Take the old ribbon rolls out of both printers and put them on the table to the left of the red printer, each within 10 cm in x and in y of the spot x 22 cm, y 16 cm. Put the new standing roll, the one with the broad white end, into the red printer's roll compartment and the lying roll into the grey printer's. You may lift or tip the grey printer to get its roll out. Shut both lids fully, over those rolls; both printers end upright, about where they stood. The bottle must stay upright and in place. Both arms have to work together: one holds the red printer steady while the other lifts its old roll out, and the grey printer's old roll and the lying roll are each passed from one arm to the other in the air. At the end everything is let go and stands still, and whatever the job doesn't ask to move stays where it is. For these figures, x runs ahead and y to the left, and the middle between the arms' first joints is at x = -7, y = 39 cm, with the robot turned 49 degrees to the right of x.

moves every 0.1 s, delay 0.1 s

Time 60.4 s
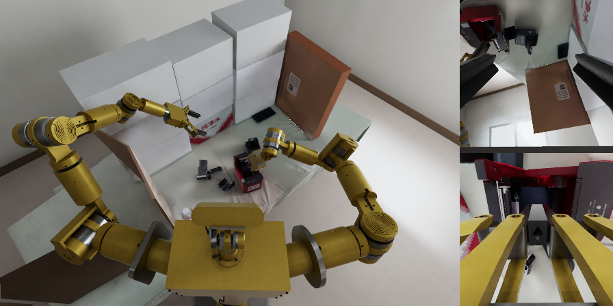C556 R522779418485591539532542415000e602710382 L467721440557575534466483593090e385623351

hold
hold
R498502498502493497500
R496503497504485493500
R495503497504484492500
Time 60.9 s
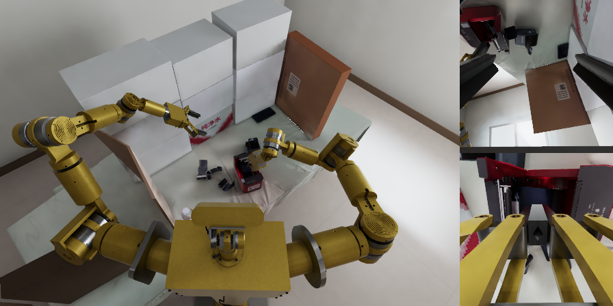C556 R523779418485590540540542419000e602710382 L467721440557575534466483593090e385623351

R494503497503484493500
R495503496503484493500
R496503496503484493500
R494503496503484492500
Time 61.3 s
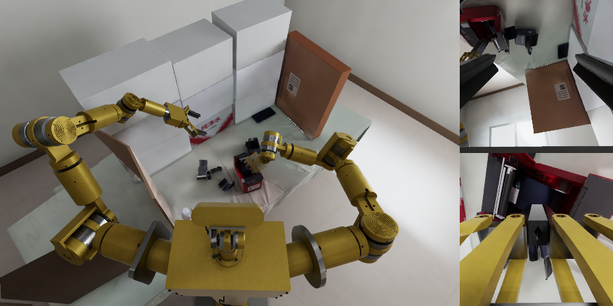C556 R521781416485590541564540434000e600708382 L467721440557575534466483593090e385623351

R494503497504484492500
R494503496504484493536
R495504497503484493536
R495503497503484492528
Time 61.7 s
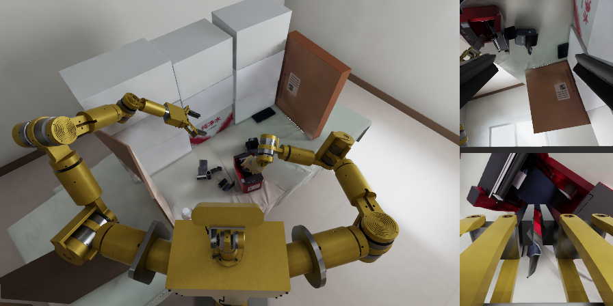C556 R518782415486590542582534455017e598706382 L467721440557575534466483593090e385623351

R495503497503484492510
R494503496503484493500
R495503497503485493500
R497502498502491496500
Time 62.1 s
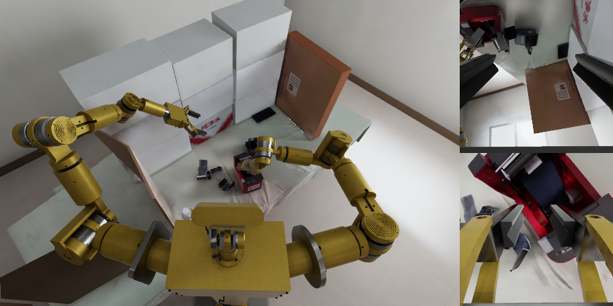C556 R516784414485590542594525478034e597705382 L467721440557575534466483593090e385623351

R497502498502492496500
R496502498503489495500
R496501497502490496500
R497502498502491496500
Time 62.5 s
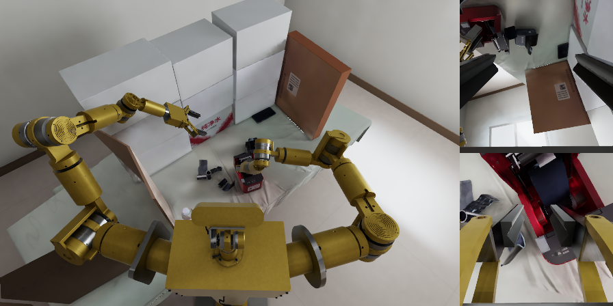C556 R515785413485589543598519494034e595704382 L467721440557575534466483593090e385623351

R497502499502491496500
R497502498502491496500
R498501498501493496500
R498501498501494497500
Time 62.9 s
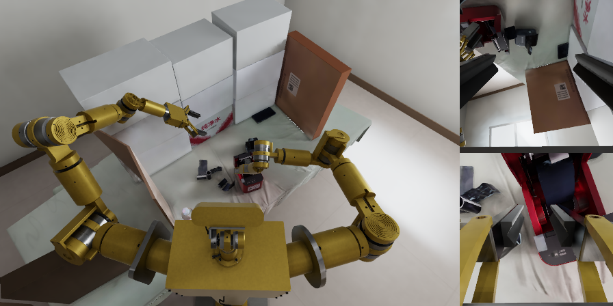C556 R513785412485589543599513508034e595703382 L467721440557575534466483593090e385623351

R497501499502494497500
R498501499501494497500
R497501498501494498500
R499501499501495498500
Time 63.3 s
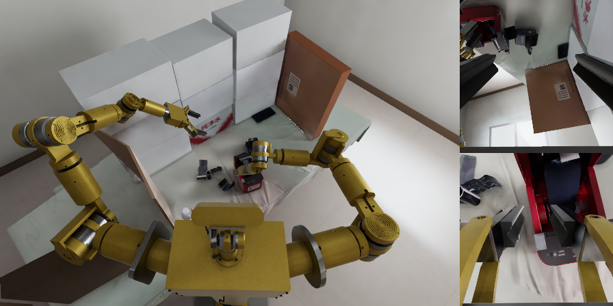C556 R512786411485589543598509517034e594702382 L467721440557575534466483593090e385623351

R499501499501495497500
R498501500501495497500
R498501499501495498500
R499501499501495498500
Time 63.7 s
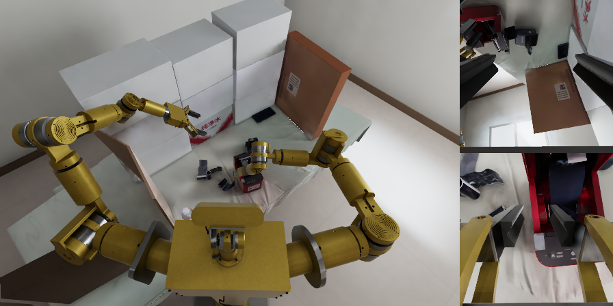C556 R512786411485589543597505525034e593702381 L467721440557575534466483593090e385623351

R499501499501495497500
R498501499501495497500
R497501499501495498500
R499501499501497499500
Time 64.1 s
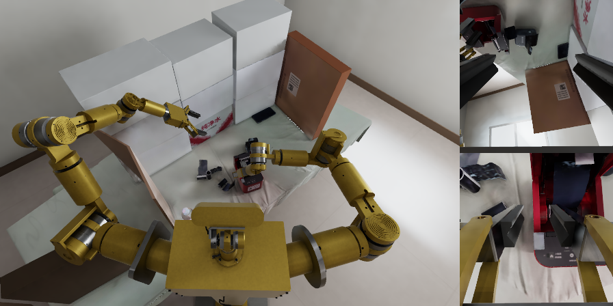C556 R511787410485589543595501532035e592701381 L467721440557575534466483593090e385623351

hold
hold
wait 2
R498510505e500506499
R495530513e499518498
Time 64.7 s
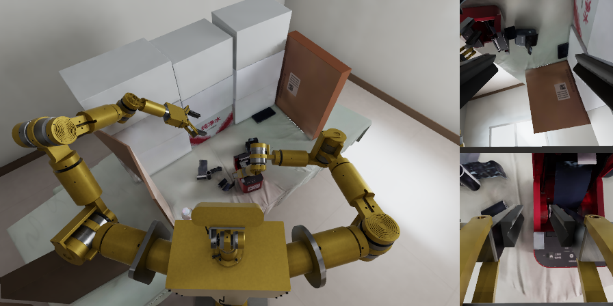C556 R511787411484589544594500534035e592702381 L467721440557575534466483593090e385623351

R496535513500499500500e499520497
R500520504e500511498
R501506500
hold
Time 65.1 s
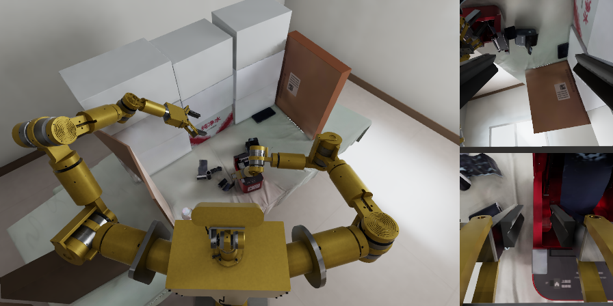C556 R509796415484588544594500535035e592707381 L467721440557575534466483593090e385623351

hold
hold
R500500500500500500465
R500500500500500500465
R500500500500500500478
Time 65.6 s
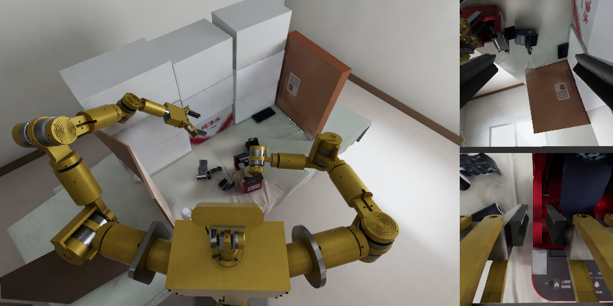C556 R509797415484588544594500535016e592707381 L467721440557575534466483593090e385623351

R500500500500500500490
R500500500500500500490
R500500500500500500490
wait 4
R505500511500508500490e493500498
R517500528500524500490e481500495
R519499528500527500490e479500494
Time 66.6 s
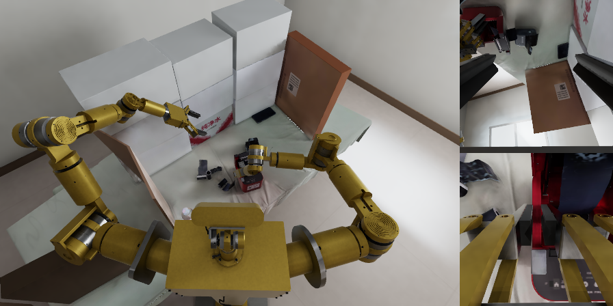C556 R511796419488588545597501525010e590707380 L467721440557575534466483593090e385623351

R507499511500512500490e488500496
hold
hold
hold
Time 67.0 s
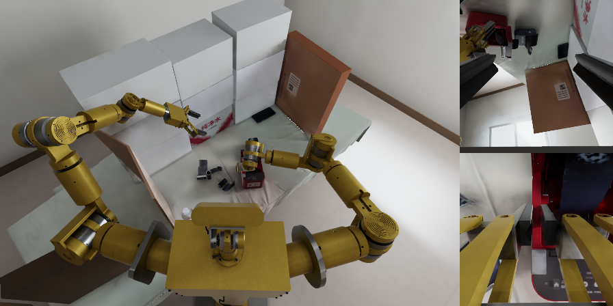C556 R515797424497588547600500508010e586707379 L467721440557575534466483593090e385623351

hold
R500500500500500500527
R500500500500500500527
R500500500500500500522
R500500500500500500505
hold
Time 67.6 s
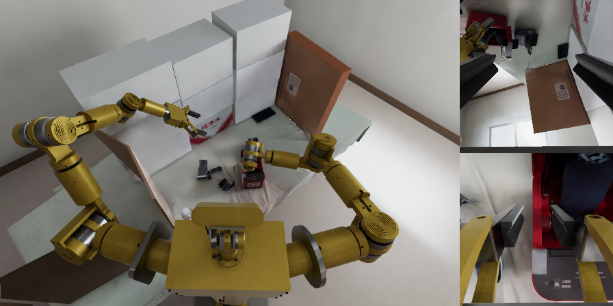C556 R515797424496588547600500508035e586707379 L467721440557575534466483593090e385623351

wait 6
R500495498
R500489496
R500486497
R500486497
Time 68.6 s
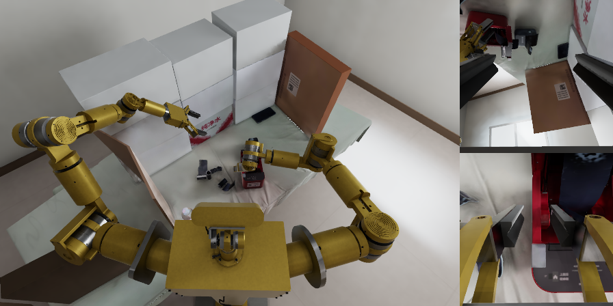C556 R515795422497589546600500508035e586706379 L467721440557575534466483593090e385623351

R500488497
R501488499500500500465
R503487502500500500465
R503486503501500500478
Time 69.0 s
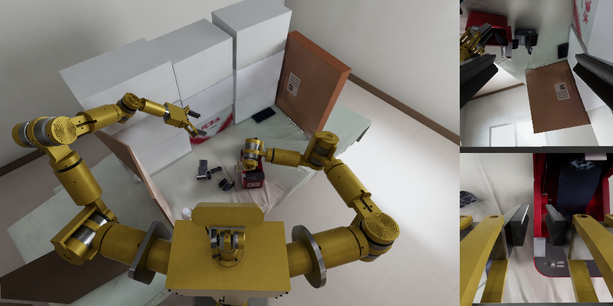C556 R515789421497589546600500508013e586703380 L467721440557575534466483593090e385623351

R503486503
R502490502
R502490502
R503487502
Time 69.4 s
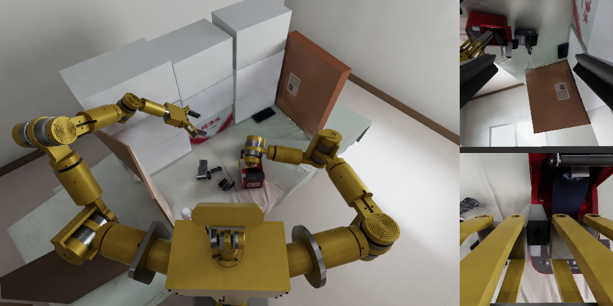C556 R516785422497588547600500508000e587700380 L467721440557575534466483593090e385623351

R503485503
R504486503
R502490502
R502490502
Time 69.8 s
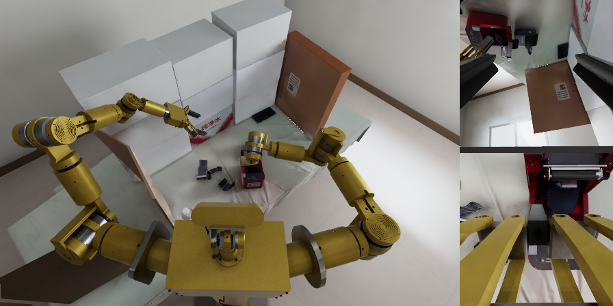C556 R517779422497588547600500508000e588697381 L467721440557575534466483593090e385623351

R503487502
R504486503
R503486503
R502490502
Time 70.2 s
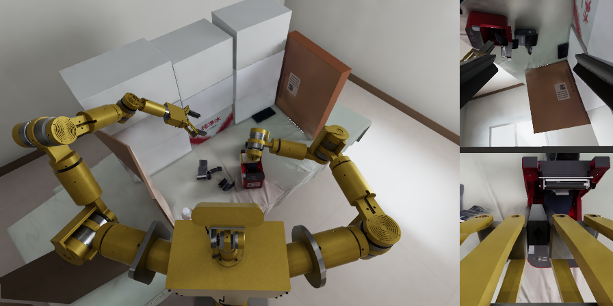C556 R519774423497588547600500508000e589694381 L467721440557575534466483593090e385623351

R503493506502500500500
R504494511503500500500
R504494512
R505494513502500501500
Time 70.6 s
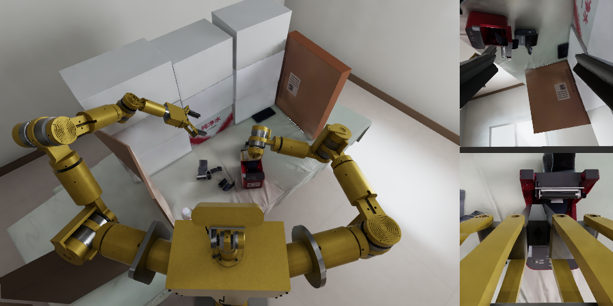C556 R520771425497588548600499508000e591692381 L467721440557575534466483593090e385623351

R505494513
R505495512502500500500
R504495512
R504495511502500500500
